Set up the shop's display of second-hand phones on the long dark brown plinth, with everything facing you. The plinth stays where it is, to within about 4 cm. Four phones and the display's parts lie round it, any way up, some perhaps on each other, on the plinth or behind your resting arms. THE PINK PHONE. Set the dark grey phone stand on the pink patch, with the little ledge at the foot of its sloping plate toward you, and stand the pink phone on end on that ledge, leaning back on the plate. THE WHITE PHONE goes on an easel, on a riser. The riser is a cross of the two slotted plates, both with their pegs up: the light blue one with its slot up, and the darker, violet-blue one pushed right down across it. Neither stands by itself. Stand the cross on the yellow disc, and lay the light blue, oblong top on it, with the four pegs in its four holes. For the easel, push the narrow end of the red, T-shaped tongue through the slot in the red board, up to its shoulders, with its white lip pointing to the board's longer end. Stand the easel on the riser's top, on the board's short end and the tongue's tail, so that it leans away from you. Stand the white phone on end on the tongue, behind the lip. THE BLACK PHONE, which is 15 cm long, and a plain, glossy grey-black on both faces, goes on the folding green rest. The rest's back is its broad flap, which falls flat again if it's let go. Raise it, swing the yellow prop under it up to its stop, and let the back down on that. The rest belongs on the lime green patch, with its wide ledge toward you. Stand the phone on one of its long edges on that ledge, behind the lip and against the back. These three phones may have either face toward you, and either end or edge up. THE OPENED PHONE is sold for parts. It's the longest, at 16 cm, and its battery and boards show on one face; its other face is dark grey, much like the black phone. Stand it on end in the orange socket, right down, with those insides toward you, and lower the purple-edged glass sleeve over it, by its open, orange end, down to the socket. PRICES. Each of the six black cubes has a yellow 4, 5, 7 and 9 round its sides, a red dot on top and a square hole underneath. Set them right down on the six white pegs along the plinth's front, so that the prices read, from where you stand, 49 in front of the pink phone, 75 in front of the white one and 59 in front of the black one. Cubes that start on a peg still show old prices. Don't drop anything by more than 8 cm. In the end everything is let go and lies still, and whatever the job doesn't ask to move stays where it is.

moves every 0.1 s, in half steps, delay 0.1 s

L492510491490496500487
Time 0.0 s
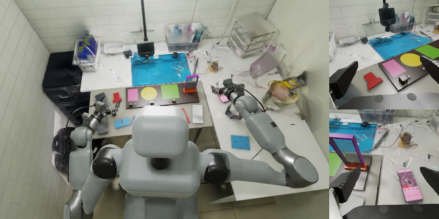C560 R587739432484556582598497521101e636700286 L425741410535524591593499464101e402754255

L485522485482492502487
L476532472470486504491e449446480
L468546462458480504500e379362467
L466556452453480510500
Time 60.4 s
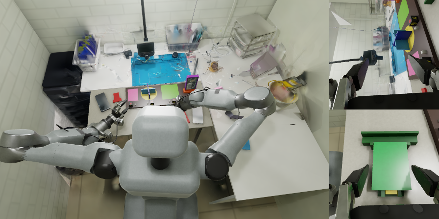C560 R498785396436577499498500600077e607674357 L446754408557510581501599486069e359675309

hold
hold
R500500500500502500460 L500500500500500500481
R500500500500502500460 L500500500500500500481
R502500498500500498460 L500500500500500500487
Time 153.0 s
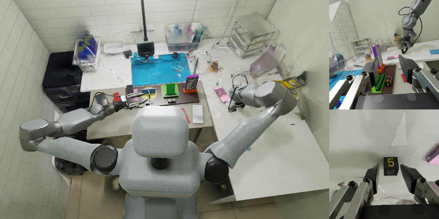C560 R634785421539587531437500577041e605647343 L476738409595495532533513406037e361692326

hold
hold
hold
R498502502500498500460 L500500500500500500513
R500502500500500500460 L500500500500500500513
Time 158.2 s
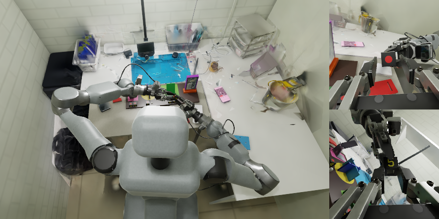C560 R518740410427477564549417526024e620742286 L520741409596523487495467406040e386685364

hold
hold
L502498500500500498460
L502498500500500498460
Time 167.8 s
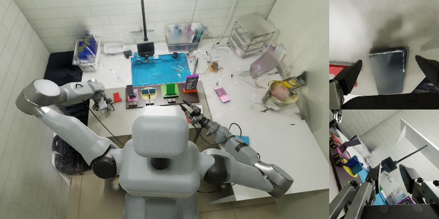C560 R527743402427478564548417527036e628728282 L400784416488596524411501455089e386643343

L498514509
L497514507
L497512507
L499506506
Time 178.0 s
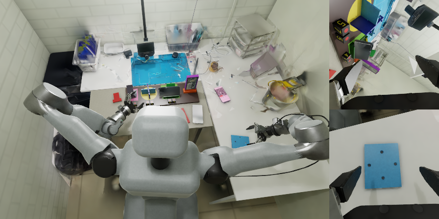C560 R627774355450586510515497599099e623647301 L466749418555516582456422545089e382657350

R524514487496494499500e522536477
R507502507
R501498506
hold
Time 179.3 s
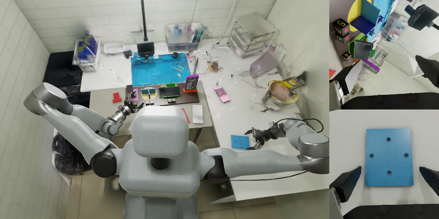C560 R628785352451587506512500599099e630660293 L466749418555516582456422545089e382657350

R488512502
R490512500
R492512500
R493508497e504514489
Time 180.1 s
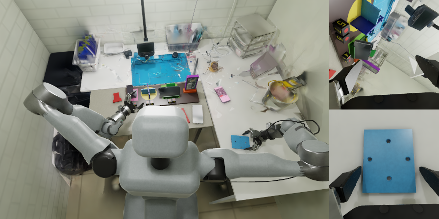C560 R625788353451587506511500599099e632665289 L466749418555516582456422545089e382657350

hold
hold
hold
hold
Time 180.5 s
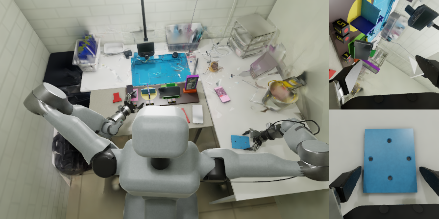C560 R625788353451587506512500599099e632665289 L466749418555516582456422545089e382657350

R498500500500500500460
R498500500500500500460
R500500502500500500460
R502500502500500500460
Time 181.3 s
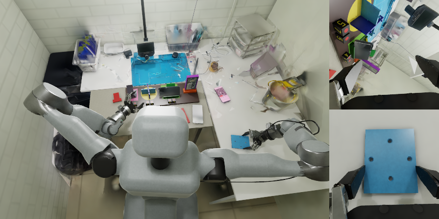C560 R625788353450587506512500599088e632664289 L466749418555516582456422545089e382657350

R476440513500498500490
R450432524500496500490e486470480
R415440542502492500490e490482482
R395452554504490501490
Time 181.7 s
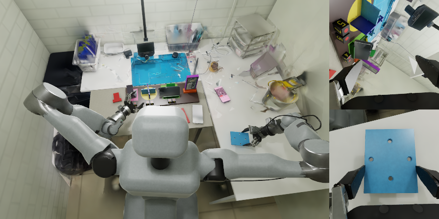C560 R619777356451587505511501599088e629659287 L466749418555516582456422545089e382657350

R383462558504488501490
R386468560504490499490
R383472558502490502490
R386474560502490502490
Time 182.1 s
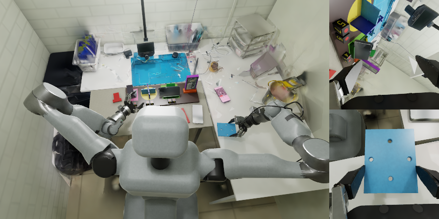C560 R598769368452588504506499600088e630661288 L466749418555516582456422545089e382657350

R386478562502490502490e516544550
R384478562502490502490e506520570
R386482562500492500490
R388486560498492500490
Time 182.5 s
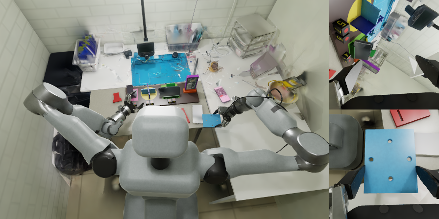C560 R575765382451587503501497600088e632666299 L466749418555516582456422545089e382657350

R390492559498490500490
R394496560500492500490
R396496562500494498490
R397494564498494498490
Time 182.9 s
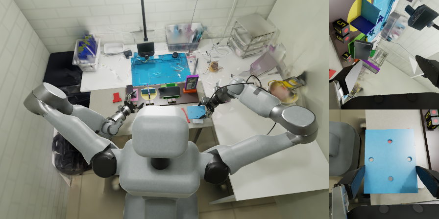C560 R552762395451587501496497600088e623656322 L466749418555516582456422545089e382657350

R395494566500492500490
R396496570500494500490
R396498570498496500490
R396498572500496500490
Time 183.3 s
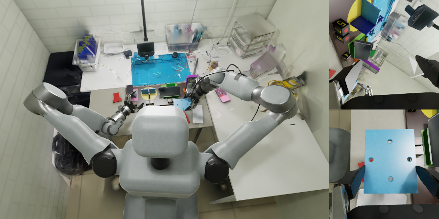C560 R531760409451587498492498600088e608651343 L466749418555516582456422545089e382657350

R396500572500494500490
R395498575
R397500576500496500490
R397502576
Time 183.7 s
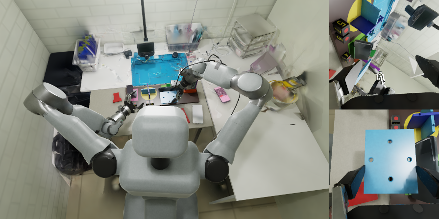C560 R509760423452587495489499599088e591653360 L466749418555516582456422545089e382657350

R396504578500498502490
R398506578498496502490
R401506577
R406506578e405574546
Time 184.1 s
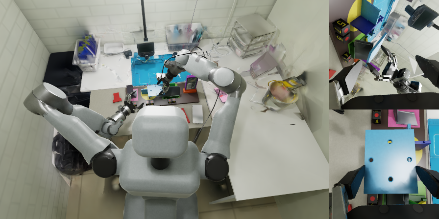C560 R488761437452587493486500599088e571661373 L466749418555516582456422545089e382657350

R439522553e443570532
R467536529501500504490
R490528510
R492508502
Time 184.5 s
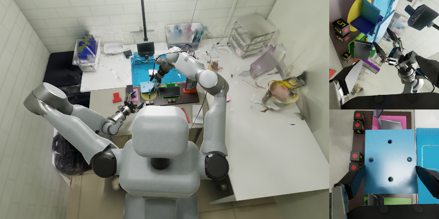C560 R478766446451587493486500599088e559672379 L466749418555516582456422545089e382657350

hold
hold
hold
hold
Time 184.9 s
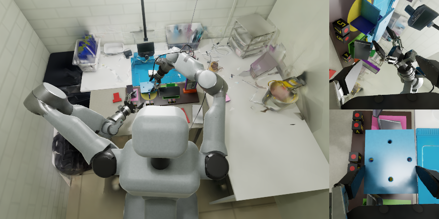C560 R477766447451587493485500599088e559673379 L466749418555516582456422545089e382657350

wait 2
R500508498
R498514498
R498518498
R498514500
R502512502e513522503
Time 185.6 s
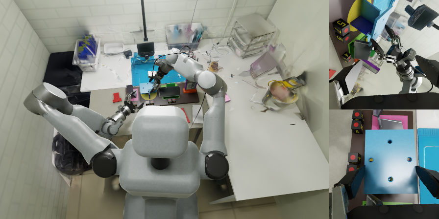C560 R476768446451587493485500599088e559675379 L466749418555516582456422545089e382657350

R502514502e517526503
R498514498
R500508498
hold
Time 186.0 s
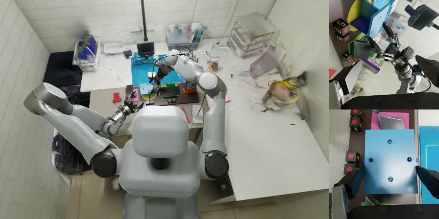C560 R476770446451587493485500599088e560678380 L466749418555516582456422545089e382657350

hold
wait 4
R500502500500502500514 L500500500500500500491
R500502500500502500513 L500500500500500500491
R502502500500500500511 L500500500500500500493
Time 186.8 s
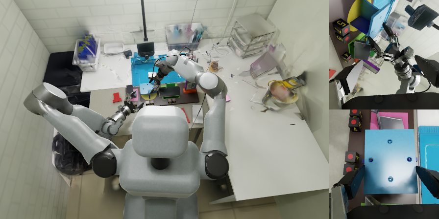C560 R476770446451587493486499599092e560678380 L466749418555516582456422545085e382657350

hold
hold
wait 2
R511482502 L490504502493492495500
R521462504 L482510504486484493500
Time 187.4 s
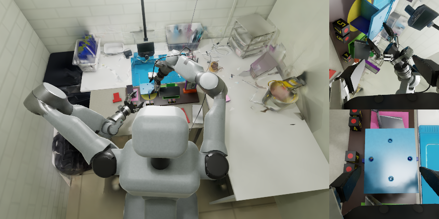C560 R477770446451587493485500599099e562677379 L465749419554517583455423545081e382657350

R538444498500508500500 L475514505479474486500
R549438488500514500500 L465520507472468483500
R559464457496532501500 L460520506469464480500
R560492433495550503500e643468438 L459518508469462480500
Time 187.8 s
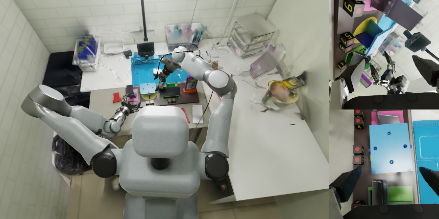C560 R487761446450587498497500600099e572671375 L457754421537528589438436546081e380657347

R561512410490550502500e637482431 L461518510467462480500
R552510406490548500500 L462518512469462480500
R554510415491550498500 L462514514471462479500
R557512417489550496500e570478435 L460518512469462480500
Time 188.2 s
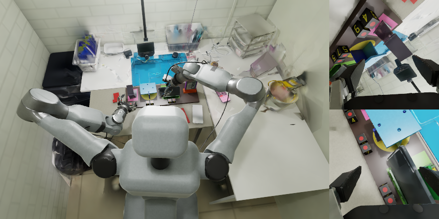C560 R502763433453587515538505592099e598667362 L446761422515547587417458537081e377657343

R555516419489548494500e547466441 L459514519469462480500
R564520426488548490500 L457514519470462482500
R567526427487550488500 L455512521472460481500
R564526432487550486500e505454466 L453516522472460481500
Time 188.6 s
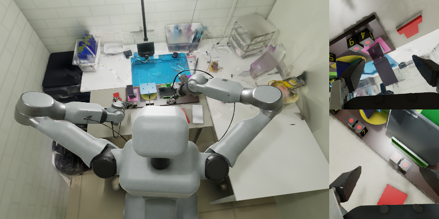C560 R515767420465591524572509569099e609663350 L436767423499567574404478518081e375657339

R557526437489546484500e480436484 L452516524470460482500
R563528450491542477500 L451518522470460482500
R545524462492532481500 L454518524472462481500
R528518476495522487500 L453520522472462483500
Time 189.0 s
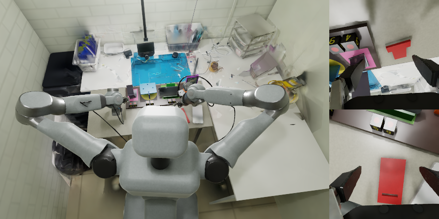C560 R528773409485596525592504540099e608655347 L427772425491584554400494492081e375657340

R513508491498510492500e475476509 L461514518479470488500
R501502496e482478504 L469508517486480493500
L483506506491490496500
L493502504
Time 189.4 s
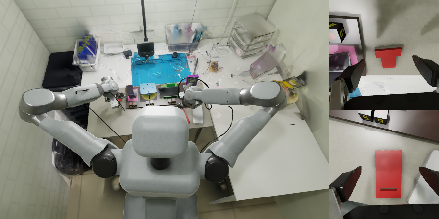C560 R531775407491597524594500533099e604651349 L420775428490591539403500474081e376658343

hold
hold
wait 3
R497518505500500500480 L498518509
R496534509500500500480 L497532515
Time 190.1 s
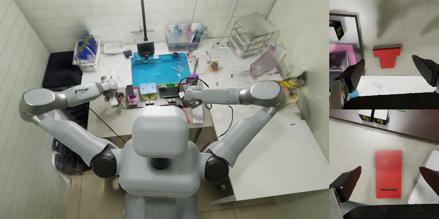C560 R530775407491597525594500533097e603651349 L420776428490592538404500474081e377658343

R499540506500500500486 L497536515
R501532504 L498528513
R500528502 L498522511
R498522502 L498516511
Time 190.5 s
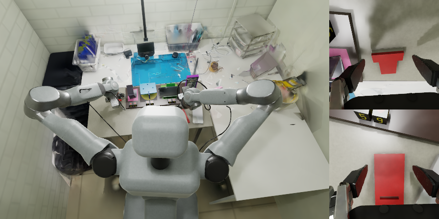C560 R530782409491596525594500533080e602654353 L419782431489592538404500474081e378660348

R498520502 L498514509
R499518504 L500512508
R501518504 L499514506
R500516502 L500514508
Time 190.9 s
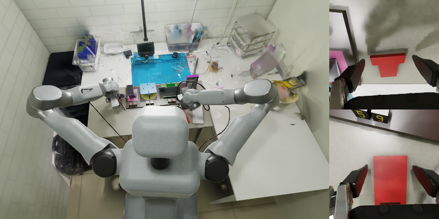C560 R529785409491596525594500533080e601656355 L419785432489592538404500473081e379661349

R500514502 L499510506
R500508500 L499504504
R502504500
hold
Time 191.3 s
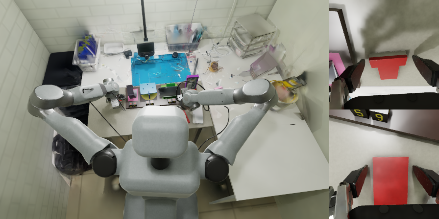C560 R529787410491596525594500533080e600657356 L419786433489592538404500474081e380662351

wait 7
R500500500500500500460 L500500500500500500460
R500500500500500500460 L500500500500500500460
R500500500500500500460 L500500500500500500460
R500500500500500500460 L500500500500500500460
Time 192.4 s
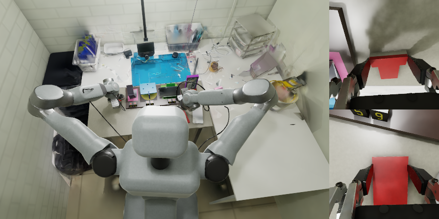C560 R529787410491596525594500533061e600657356 L419786433489592538404500474062e380662351

R500500500500500500460 L500500500500500500460
R500500500500500500460 L500500500500500500460
R500480500 L500480500
R500458500 L500462500
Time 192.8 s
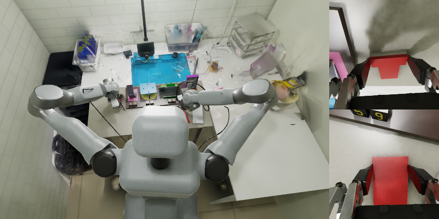C560 R529787409491597525594500533061e600657355 L419786433489592538404500474062e380661350

R493446504504484497490 L517434492499496496490
R485448505505470493490 L532416485496490493490
R478470504506458489490e469460498 L558408476493482485490
R475488505507448486490e455460509 L577410466490476480490
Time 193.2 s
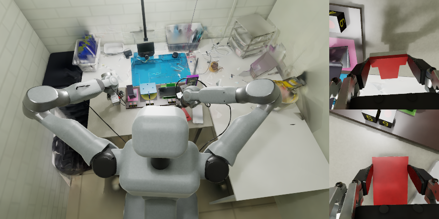C560 R528778410491596525588496547061e600652353 L422773430491593534406503466062e379657346

R482500504507446484490 L586416462490476480490
R482500504507446484490 L588420460489476478490
R480498502505448485490e445462509 L589426457487476476490
R475498499505448487490e430450508 L591428457487474476490
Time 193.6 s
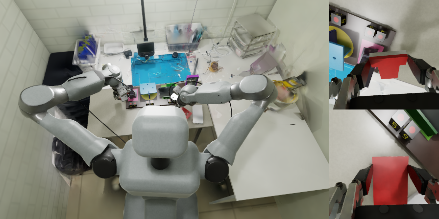C560 R523778410491596526561485578061e593647355 L440757421501597524416514447062e380652343

R483494508509446484490 L593432455487476478490
R482496504507446484490 L594436452485478477490
R476496503507448486490e437464501 L596444450483480475490
R476496503507448486490e434464499 L598450449481480475490
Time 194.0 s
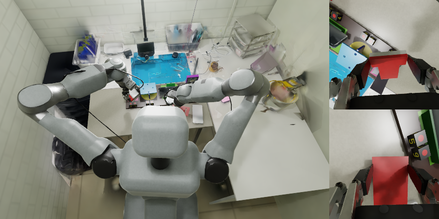C560 R518778410490596527523476594061e581640356 L459745411516598514432521430062e382649343

R480494504509446484490 L596462448479482478490
R478494504509448486490 L592474449480486480490
R476494501507448486490 L554500475485492485490
R476494501507446486490e491502504 L518522496492496491490
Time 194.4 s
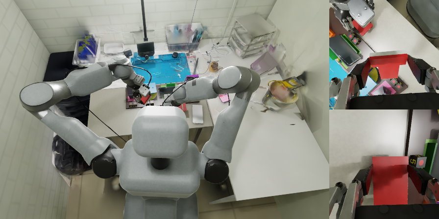C560 R513778410489595528481470594061e571635357 L477738401530595503445520419062e384649345

R476492503509446486490e503508505 L502518502495498497490
R467494499508448488490 L502504498
R467494497508446488490
R471492500510446488490e497504505
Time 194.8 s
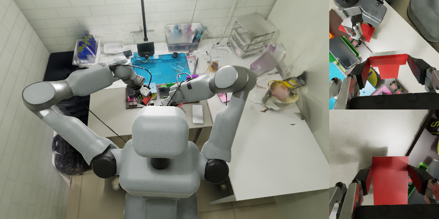C560 R508777410487595529443469576061e567635358 L478740401532595501447519418062e384650347

R476492501511448485490e509510506
R464494495510448488490
R464492493510446488490
R469490496512446487490e501504504
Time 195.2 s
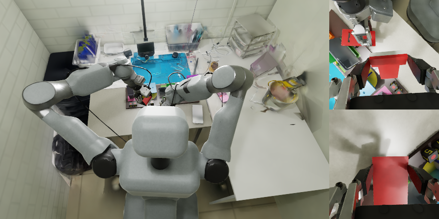C560 R503776410485594531415471544061e565635359 L479740401532595501446519418062e384650347

R473490497514448487490e512512508
R465494491510448490490
R465494489512446487490
R468490494515448485490e499506504
